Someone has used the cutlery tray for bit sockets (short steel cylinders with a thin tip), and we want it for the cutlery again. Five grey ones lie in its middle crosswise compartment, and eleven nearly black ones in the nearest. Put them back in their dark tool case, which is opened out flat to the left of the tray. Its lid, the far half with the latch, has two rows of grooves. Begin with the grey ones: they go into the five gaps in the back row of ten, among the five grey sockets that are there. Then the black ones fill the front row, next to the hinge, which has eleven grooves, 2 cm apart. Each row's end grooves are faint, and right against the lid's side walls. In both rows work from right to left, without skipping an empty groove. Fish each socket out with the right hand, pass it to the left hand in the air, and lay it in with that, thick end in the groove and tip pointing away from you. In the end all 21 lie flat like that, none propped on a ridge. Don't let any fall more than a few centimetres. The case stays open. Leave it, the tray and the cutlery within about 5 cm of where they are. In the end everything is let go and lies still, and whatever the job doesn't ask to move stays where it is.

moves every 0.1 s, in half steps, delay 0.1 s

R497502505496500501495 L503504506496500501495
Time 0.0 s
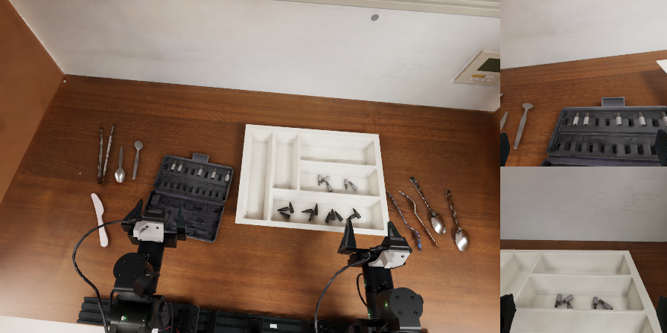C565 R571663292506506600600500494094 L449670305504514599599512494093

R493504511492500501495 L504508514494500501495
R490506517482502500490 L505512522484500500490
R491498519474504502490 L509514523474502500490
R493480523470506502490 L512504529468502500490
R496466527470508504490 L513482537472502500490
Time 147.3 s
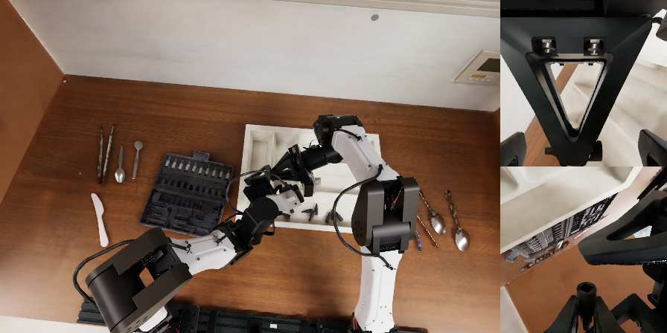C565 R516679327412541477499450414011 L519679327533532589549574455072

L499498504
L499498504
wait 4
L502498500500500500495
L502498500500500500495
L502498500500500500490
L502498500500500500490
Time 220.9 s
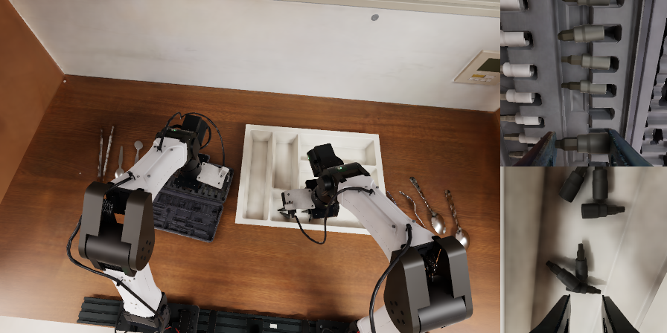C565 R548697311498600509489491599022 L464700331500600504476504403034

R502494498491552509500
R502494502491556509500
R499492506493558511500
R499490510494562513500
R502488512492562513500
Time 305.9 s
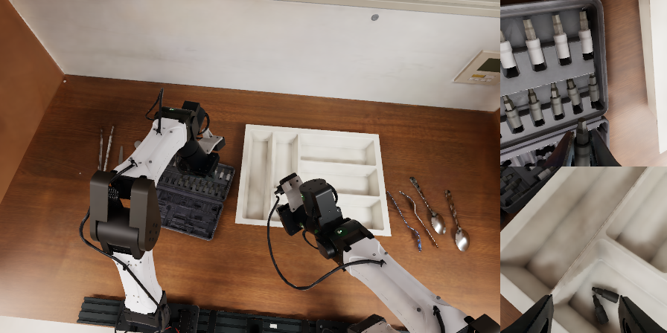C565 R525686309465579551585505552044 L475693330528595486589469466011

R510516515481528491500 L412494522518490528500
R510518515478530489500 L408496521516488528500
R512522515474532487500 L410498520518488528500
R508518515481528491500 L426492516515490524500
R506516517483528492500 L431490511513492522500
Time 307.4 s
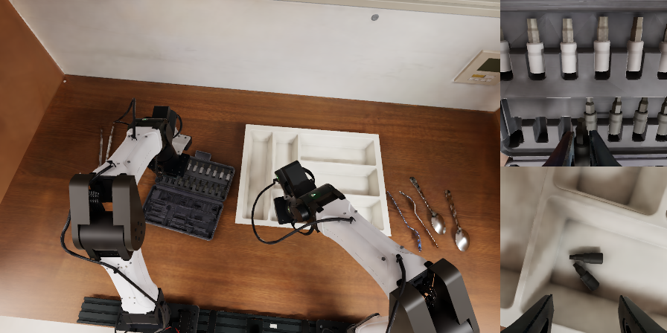C565 R529694308493596526598501521044 L448701337502600501597499475011

R502520514 L478492503
R502518512 L482492502
R503516510 L484492500
R503516510 L484492500
R503516510 L484492500
R503516510 L484492500
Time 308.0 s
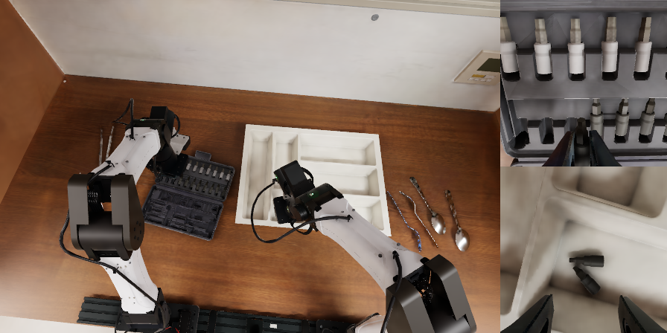C565 R529695309493596525598501521044 L447701337502600502597499475011

R505512507 L488492500
R503504508 L492492501
R501498506 L496490503
R501498506 L498490502
R499496504 L500490502
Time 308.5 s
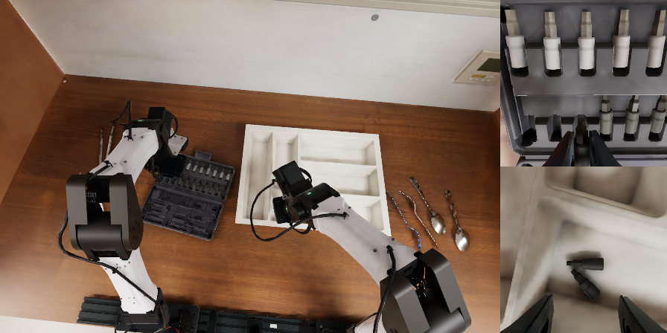C565 R529697309495597524598501520044 L445702337500600502597500475011

R499498504 L500492502
R499498504 L500496502
hold
hold
hold
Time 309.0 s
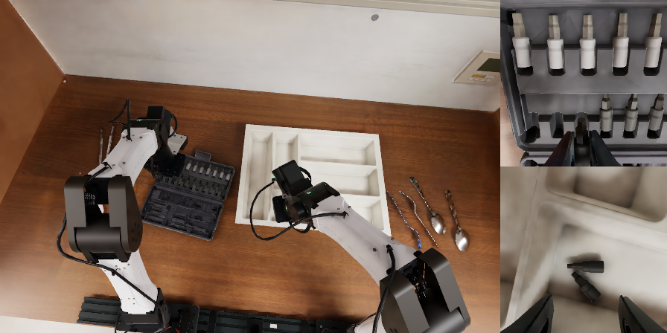C565 R529697310494597525598501519044 L445700337500600503597501475011

hold
R500510502 L500506500
R499520504 L500512498498500500500
R501536506496502499500 L500518498496502501500
R502544502492502497500 L499524494494502499500
R504542499492502497500 L499526494492502499500
R504532501 L499530494492502499500
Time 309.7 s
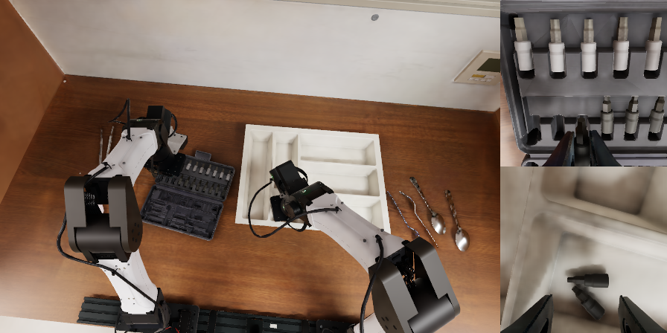C565 R528703311495597524598500519044 L445700338500600504597501474011

R503524504 L501534492490500499500
R504524501496502499500 L501536492490500499500
R505520495 L501536492490500499500
R506518497 L501536492490500499500
R504514501 L501538492490500499500
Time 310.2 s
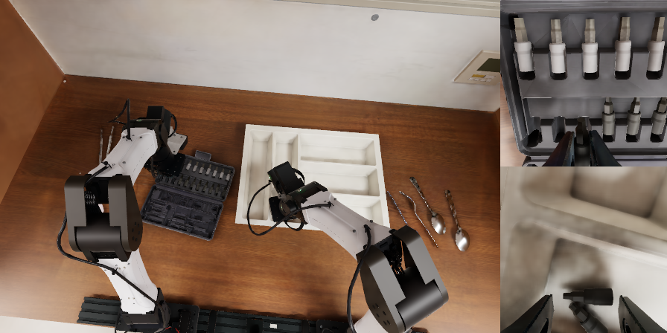C565 R528707312496597522598500519044 L445701338500600504597501474011

R504512501 L501538492490500499500
R506514497 L501538492490500499500
R506512497 L501538490490500499500
R506514497496500499500 L501538490490500499500
R505514495 L500538488488500500500
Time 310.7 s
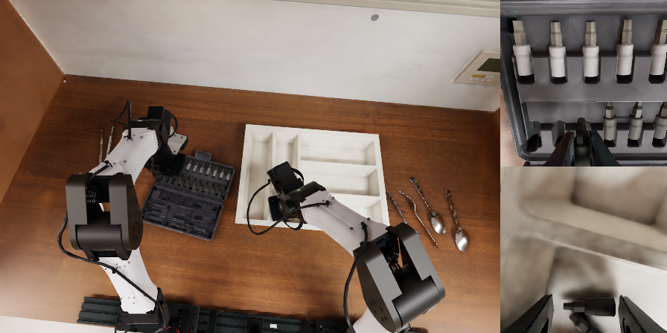C565 R527709313496597523598500519044 L445702338500600504597501474011

R505510495 L500536488488500500500
R504504497 L501534490488500500500
R504502497 L501532490490500499500
R504502497 L501530490490500499500
R504502497 L501522492492500499500
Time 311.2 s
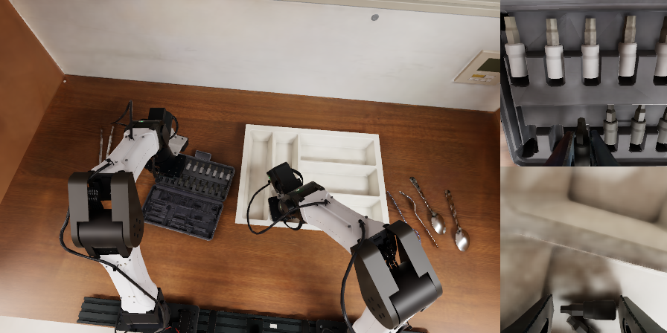C565 R528710313496598522598500519044 L445704338500600501597500474011

R504502497 L501512496
R504502497 L500504498
hold
R499502496
R499502496
R499502496
hold
R500502498500500500495 L500500502500500500514
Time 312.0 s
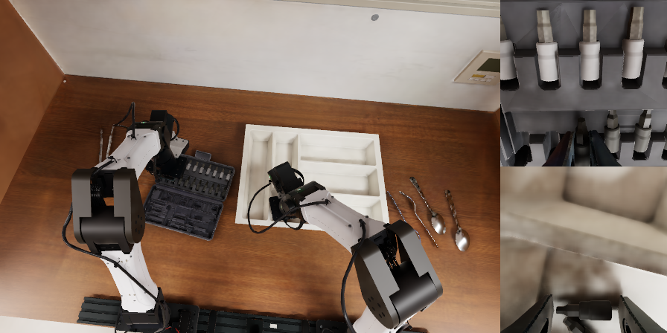C565 R528710313497598521598499518044 L445706337500600499597500474011

R500502498500500500495
R500502498500500500490 L500500502500500500496
R500502498500500500490 L498500502500500502490
R500502498500500500490
R500502498500500500490
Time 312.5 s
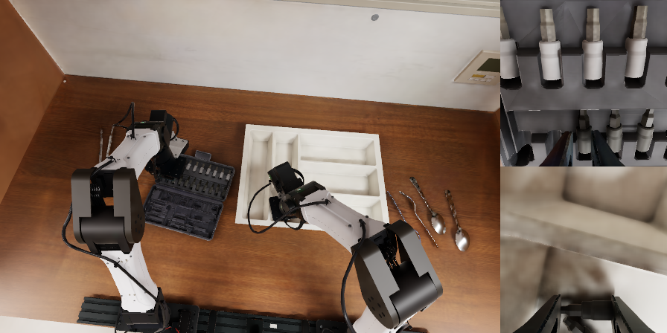C565 R528710313497598521598499518034 L445706337500600499597500474013

R500502498500500500495
R500502498500500500495
R500502498500500500495
R500502498500500500505
hold
hold
hold
hold
R501502496
R501502496
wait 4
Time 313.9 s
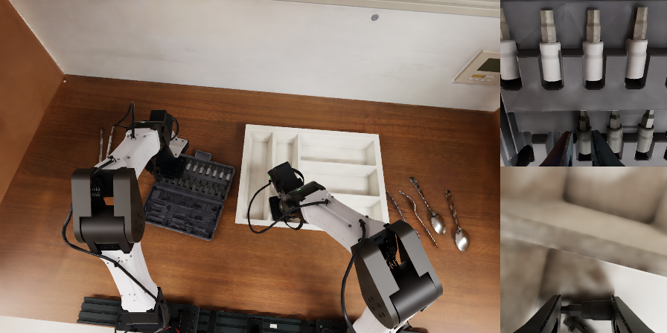C565 R528710313496598522598500518033 L445706337500600499597500474013

hold
R500488502502500502500 L501490504504500499500
R499476504505500503500 L501480506508500499500
R497446508511500507500 L507456505512500498500
R493414511519500509500 L515434506518500498500
R492396515520500513500 L538422499527494490519
R492394517518500516500 L563416491536488483519
R490420515501504524500 L584430477537486475509
R487432524490508534500 L590446468534482469500
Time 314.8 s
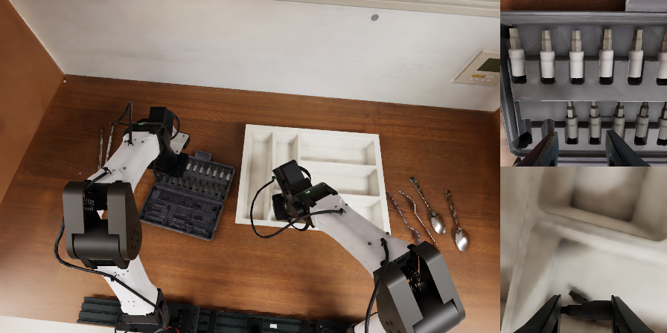C565 R529699312493596526598502518033 L449698338503599513597500476032

R481434535484510543500 L590458462532482465500
R471436538482508547500 L589460460530480466500
R468448535476508548500 L587460458530480466500
R468454529474508548500 L587460460530480466500
R468452531474508548500 L585462458529480464500
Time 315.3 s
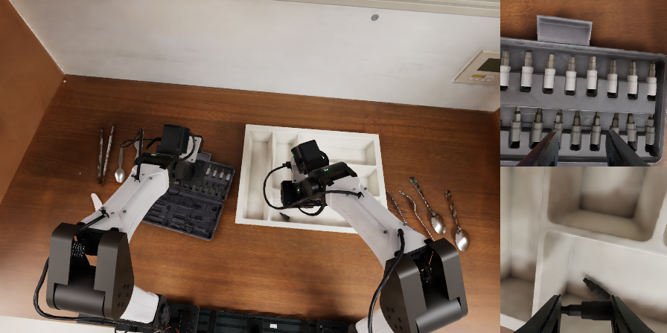C565 R529692315474596512597525508033 L467691335518591538598488483032

R466450533474508550500 L583466458527480464500
R467450537474508550500 L579470457528478466500
R466450535474510550500 L575472458526478468500
R468450535476510550500 L567474461526476468500
R468448535476510550500 L562474463526474470500
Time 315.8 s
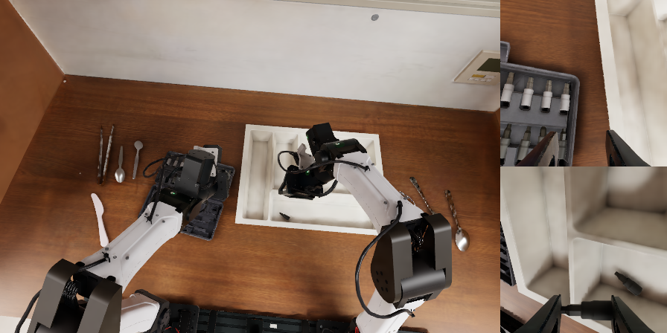C565 R527689318451587494587548492033 L486685329532573560594470485032

R468448535476510550500 L560478466526472470500
R469450537476510550500 L556478468528472472500
R469450537476510550500 L551480471528472472500
R471450536478510549500 L543488474525472474500
R476456532489506538500 L518504481512476484500
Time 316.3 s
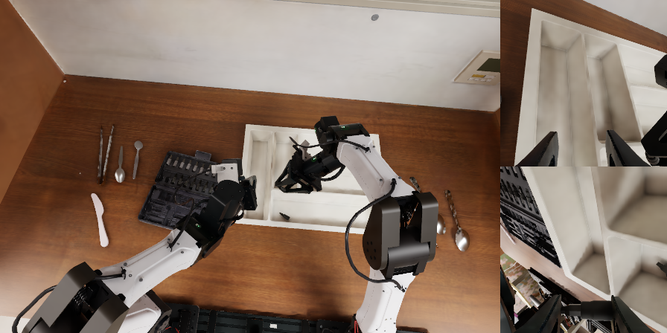C565 R523685321430569480571564472033 L505677325540548578587453484032

R476456532491506538500 L510512483509476489500
R478456529493506535500 L510504486513480488500
R482462531492508533500 L514504486513484490500
R484468528496506529500 L506510487507486495500
R485468526497506525500 L505508489506488497500
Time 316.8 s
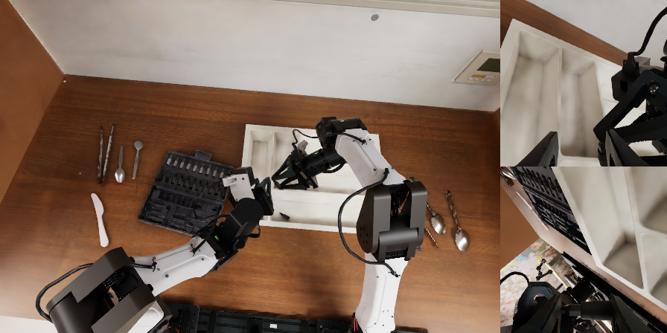C565 R520682323419553475558571460033 L513676323537536586583446487032

R487470524501504520500 L505504489506490497500
R489470524500504518500 L505500491505492495500
R491472523502504516500 L503494494505494495500
R489476522504504516500 L506494499503496495500
R486478518504504514500 L510492501503496495500
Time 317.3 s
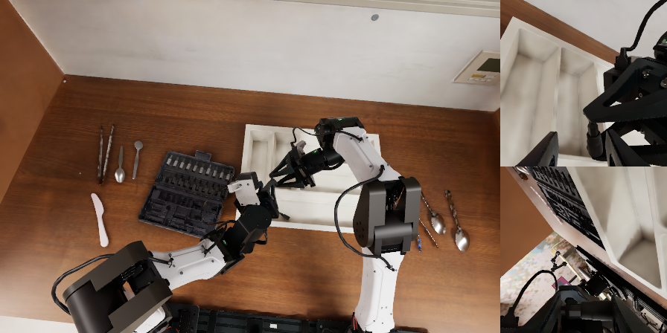C565 R518681324415545474552572455033 L515678322533533588583446489032

R484480518506504511500 L514490502
R486482516505502509500 L512482502503498495500
R490484514501502508500 L506480501503498494500
R494484513501502508500 L504482499503498495500
R494484513503502508500 L502486498
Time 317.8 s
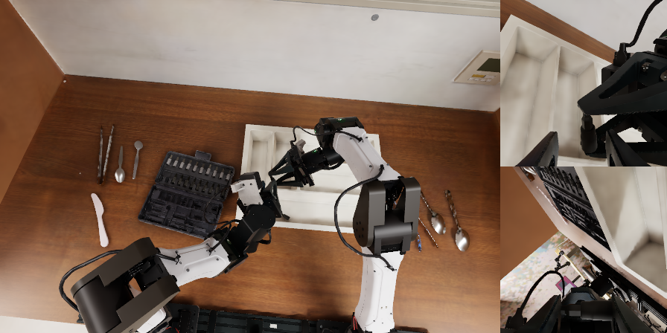C565 R518680325413543475550574455033 L516679323533533588583446490032

R494482513503502508500 L502486498
R494482513503502508500 L502486498
R494484513503502506500 L502486498
R495490509 L502486500
R499494504 L502488500
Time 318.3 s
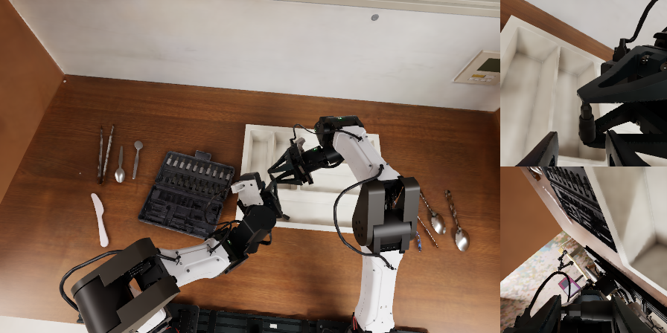C565 R517679327412541476548576455033 L517679322532533589583446490032

L500488500
L500490500
L500490500
L500494500
hold
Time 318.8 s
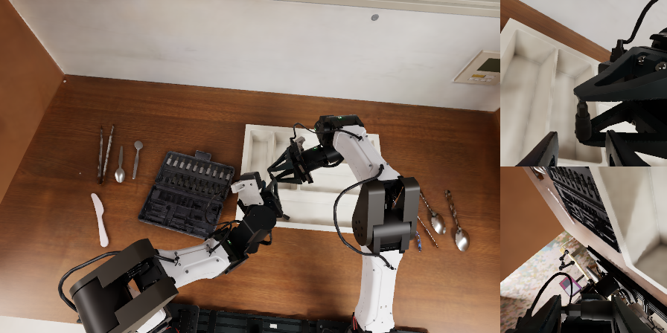C565 R517678327412541477547576455033 L517677323532532589583445490032

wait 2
L499500510
L500502516
L500502518
L502510518
L503516520496502503500
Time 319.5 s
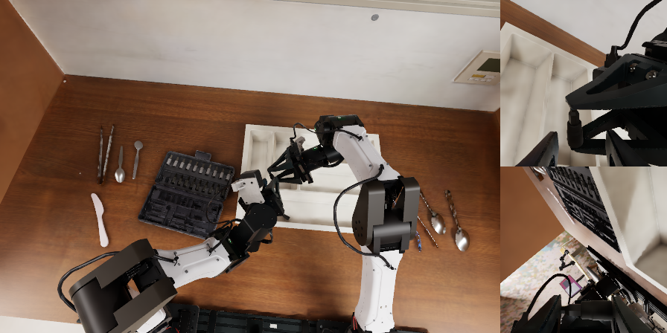C565 R517678327412541477547576455033 L517676323533531589582444489032

L503522520
L503528520495502505500
L502532518495502505500
L502530516495502505500
L502528514497502505500
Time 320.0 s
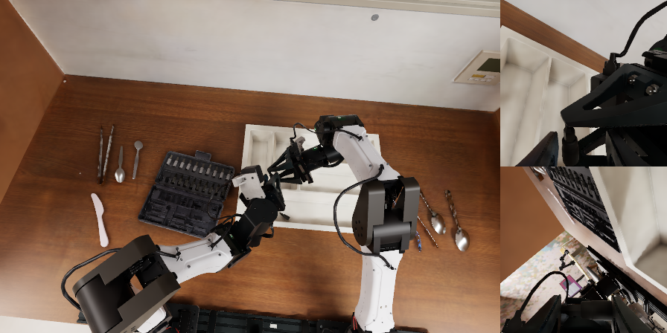C565 R517678327412541477547576455033 L518675326533530589581443490032

L499526510497502505500
L499526508497502505500
L499524508497502505500
L497524508497500505500
L497524508497500505500
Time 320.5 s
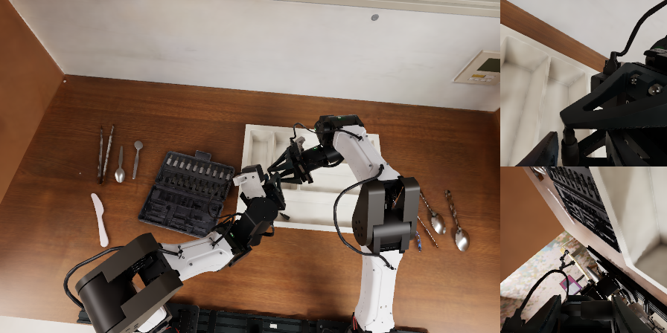C565 R517678327412541477547576455033 L519676327533531589581443490032

L499518506
L501510504
hold
hold
hold
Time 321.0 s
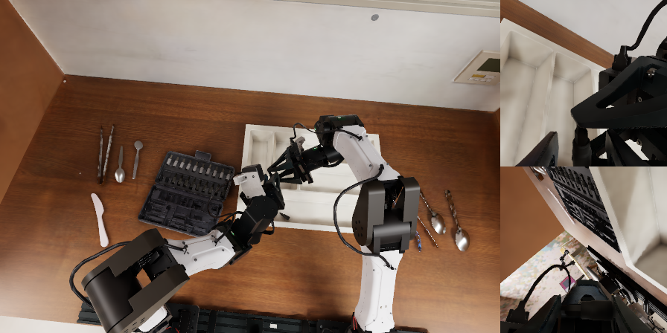C565 R517678327412541477547576455033 L518679328533533589582444490032

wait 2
L500500500500500500495
L498500500500500500495
L500500500500500500490
L500500498500500500490
L500500498500500500490
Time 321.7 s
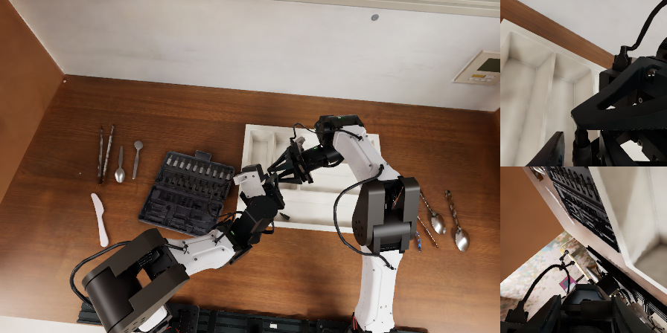C565 R517678327412541477547576455033 L518679328533533589582444490022

L500500498500500500491
L500500498500500500492
L500500498500500500494
L500500498500500500495
L500500498500500500495
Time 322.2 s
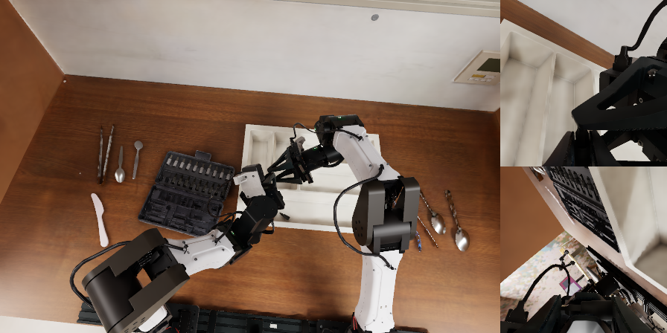C565 R517678327412541477547576455033 L518679328533533589582444490011

L502500498500502500495
L502500498500502500505
hold
hold
hold
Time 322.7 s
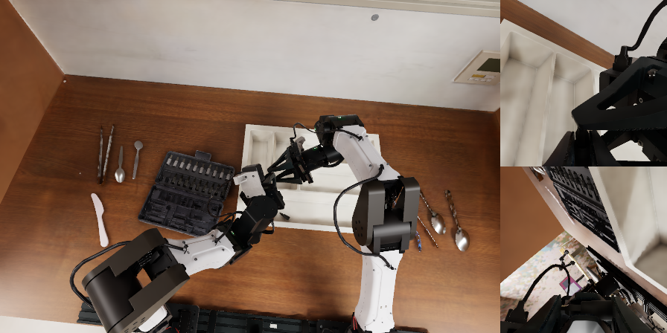C565 R517678327412541477547576455033 L518679328533533589582444490011

R500500498500500500514
R500500500500500500511
R500500500500500500505
hold
hold
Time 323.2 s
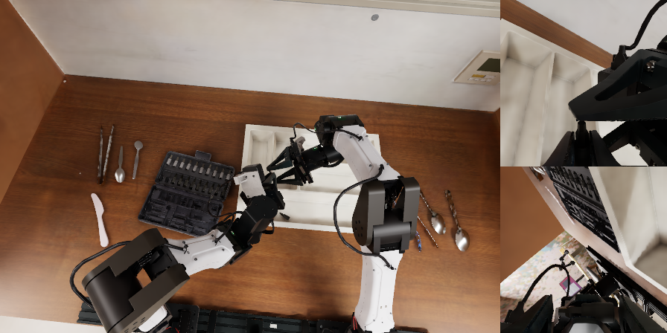C565 R517678327412541477547576455044 L519678328533532589582444490011

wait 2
R510494503 L486504500
R523490505 L475508497
R529494502512492496500 L454514500491502507500
R537504503523484491500 L440514504485504512500
R534512495534476485495 L430504507480510515500
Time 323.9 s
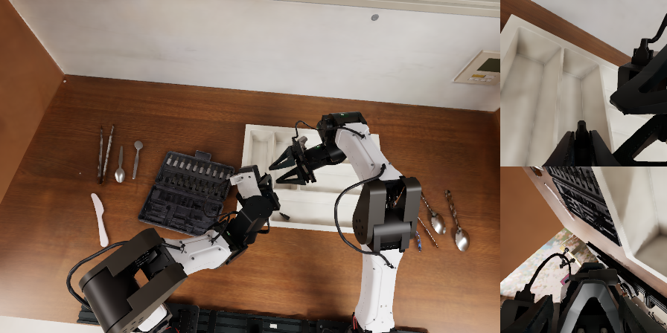C565 R519676326413541475549575455044 L514681328533537587584446491011

R527518490542470482495 L430504505476514517500
R524522485542464480490 L430508505472520518500
R522516481543462478490 L434506505472522518500
R522512481543460476490 L441498510474524516500
R519510477541458474492 L448484519478526513500
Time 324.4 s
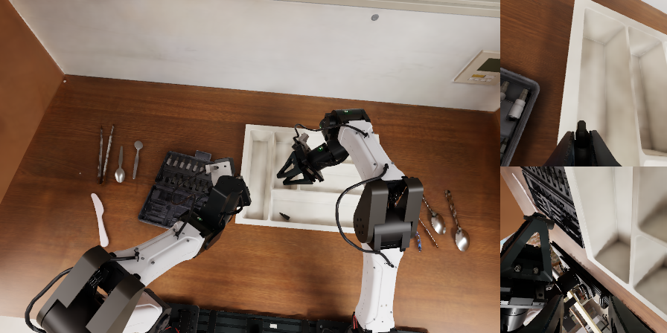C565 R524681324423556470563575478029 L495688328527562574592460499011

R513504476543456474495 L449478523480526513500
R511498476545456476500 L447480523480526515500
R513498474545456476500 L447482523480526515500
R514502470543456476500 L443486526480526517500
R516508470541458474500 L439498524476526519500
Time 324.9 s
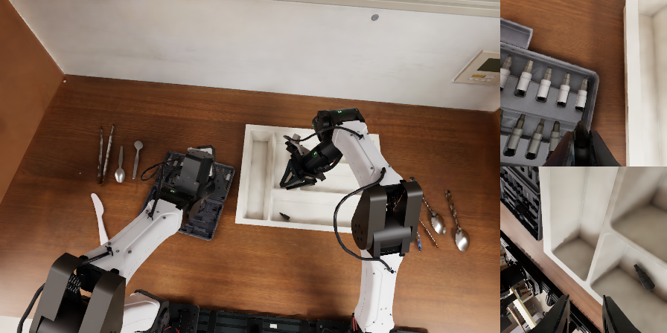C565 R526685321441574467575565512023 L479689331525580555596472497011

R516508470539458475500 L436508523475526522500
R516508472539458475500 L435508525475526522500
R515508474539458475500 L433508527477526521500
R515508474539458475500 L429510528477524521500
R517508474537458475500 L427512526475524522500
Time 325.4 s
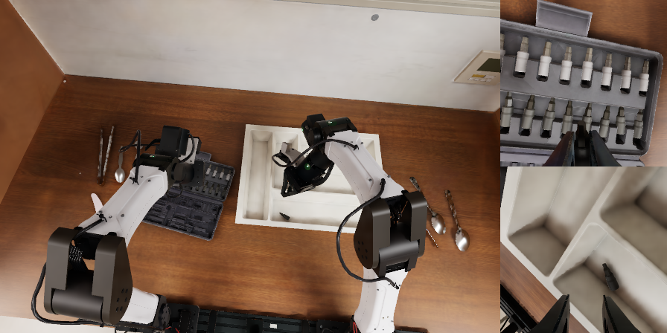C565 R528689317460588474576547544023 L464692333517593532598485490011

R517508474537460473500 L425514526475524524500
R517508476537460473500 L425516526477522523500
R513502480526470480500 L446510521486516518500
R516502482526472480500 L450512519486514518500
R514506486526472482500 L451512513484512516500
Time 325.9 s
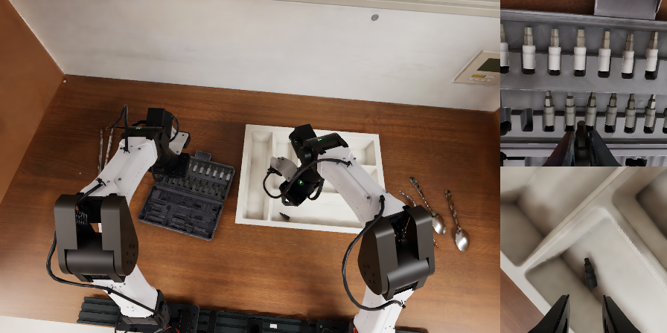C565 R529693313477596486569526568023 L452695336509599513598494480011

R512502484522476483500 L455512514488508516500
R508498487520478485500 L457514512492506513500
R509498489516482488500 L463512509493504509500
R508498487515484490500 L467512509493502507500
R507498489513486492500 L469512506493502507500
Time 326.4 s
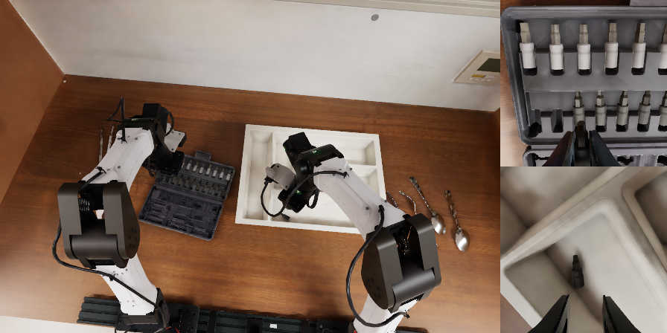C565 R530695312486599494562513578023 L445697338503600507597498475011

R505494489511490494500 L476510505495500505500
R503498490509492495500 L480510505
R503500490508494497500 L480512505
R502504488506494497500 L482514504
R502502488506494497500 L484514504
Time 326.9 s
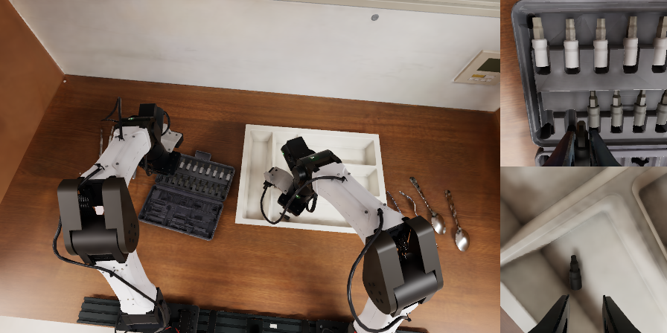C565 R531697311488599497559510580023 L442699338502600505596499474011

R501496490506494499500 L486510504
R501492492506496499500 L488508504
R499490492506496499500 L489506506
R499488492506496499500 L491506505
R499490492506496499500 L491506505
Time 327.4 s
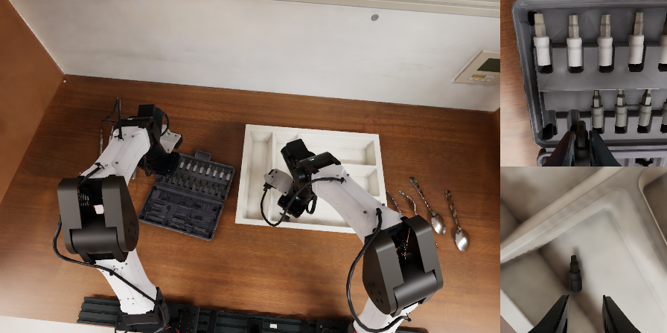C565 R531699310489599497559509581023 L442699338502600504596499474011

R499490496506496499500 L491504505
R502494498 L495500505
L497498505
hold
hold
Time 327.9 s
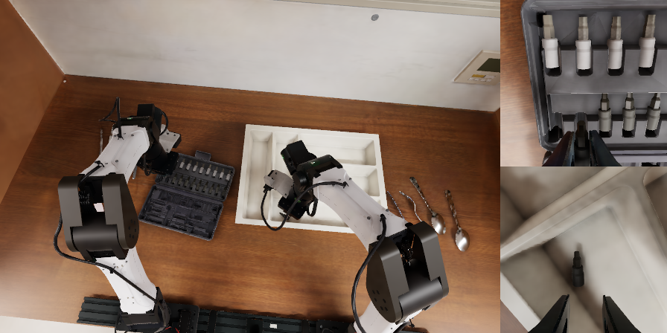C565 R531697310489599499557507582023 L440700339501600504597500474011

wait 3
R498510498498500500500 L500506498
R495520497494498499500 L500512498498502502500
R493536491490498497500 L497520496496502503500
R492548489487496496500 L497524496
R494552489487496494500 L499520496496502501500
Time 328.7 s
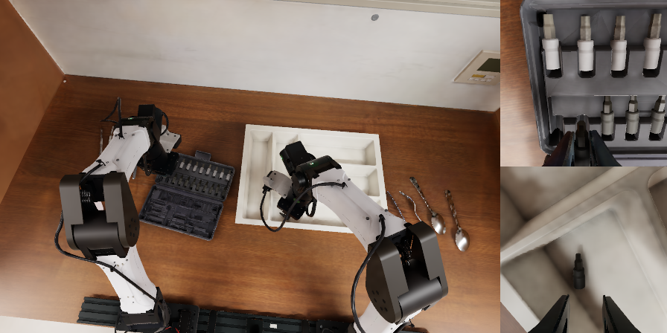C565 R530698309489599499556507582023 L440701339500600503597500474011

R499552490485498494500 L499516496
R501548490487500496500 L499516496
R501546494489500495500 L499514496496502501500
R501538494489500495500 L499510496
R501538490489500495500 L500510498
